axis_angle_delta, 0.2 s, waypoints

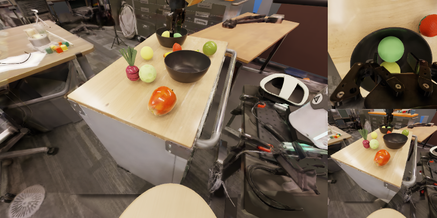R 624 -242 55, 1 -1 -100, 18 98 -1, 68. Camera 378 466 310, 27 -61 -75, -92 -40 -1

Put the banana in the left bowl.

position: -3.5 2.6 4.9; rotation: 0.04 0.07 1.00 12.1; gripper: 5.7
